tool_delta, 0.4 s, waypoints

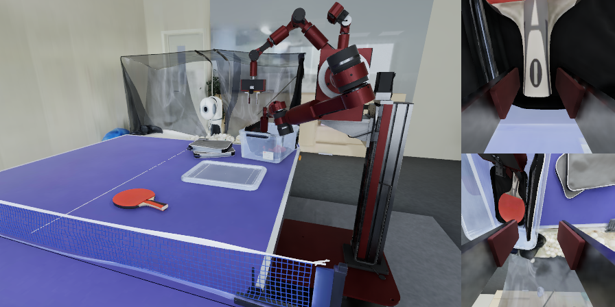R 149 148 1684, 1 100 1, -92 0 38, 48. L 206 448 1514, 5 93 36, 74 21 -64, 42. Camera 482, 0 29 96, 100 0 0

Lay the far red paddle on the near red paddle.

R503499502500500500498 L532470347500500499499
